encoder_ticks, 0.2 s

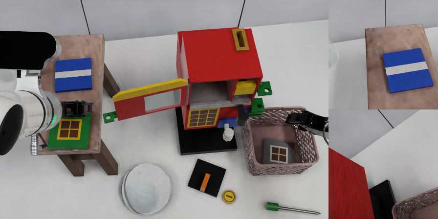R joints 18 71 -134 -102 40 32 82, 398 -213 168, 54 31 -78, -25 -82 -51, 28. L joints -34 -109 87 98 -23 -91 -14, 454 215 224, 51 -7 -86, -14 -99 0, 24. Camera 109 81 834, 46 -6 -88, -12 -99 0
2254,2850,519,887,2504,2415,2977,28,1666,811,3035,3159,1790,1015,1883,24

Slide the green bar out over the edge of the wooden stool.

2160,2905,529,867,2338,2362,2945,30,1696,813,3056,3205,1787,1001,1862,24
